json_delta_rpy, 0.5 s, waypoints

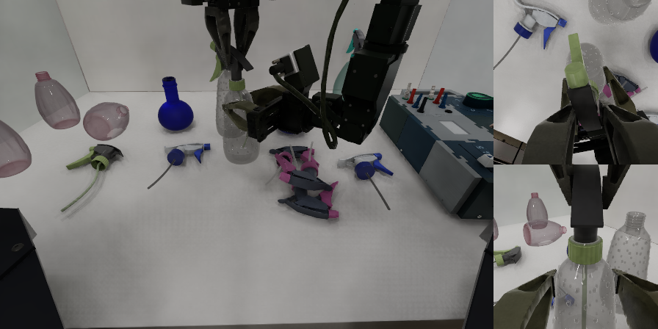R 319 11 124, 63 77 -9, 77 -63 1, 52. L 320 14 201, -1 -1 -100, 58 -82 0, 19. Camera -116 -8 310, 80 1 -60, 1 -100 -1

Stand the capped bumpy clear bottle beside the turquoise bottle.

{"right": {"position": {"x": 1.0, "y": -2.0, "z": -3.4}, "rotation": {"roll": -0.5, "pitch": 0.6, "yaw": -0.1}, "grip": 0.17}, "left": {"position": {"x": -0.3, "y": 0.2, "z": 0.2}, "rotation": {"roll": 0.5, "pitch": -0.5, "yaw": -2.2}, "grip": 0.66}}
